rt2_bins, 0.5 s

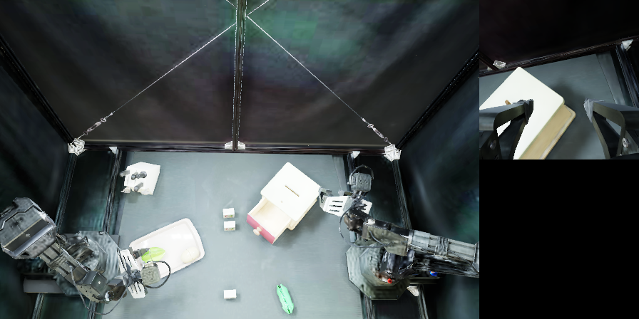R 204 -301 166, 74 21 -63, 0 -95 -31, 63. L 16 268 39, 58 -40 -71, 81 33 48, 50. Camera -224 14 1255, 44 -2 -90, 1 -100 3

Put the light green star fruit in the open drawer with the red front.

0 128 128 128 128 128 128 0 127 128 130 127 128 128 255
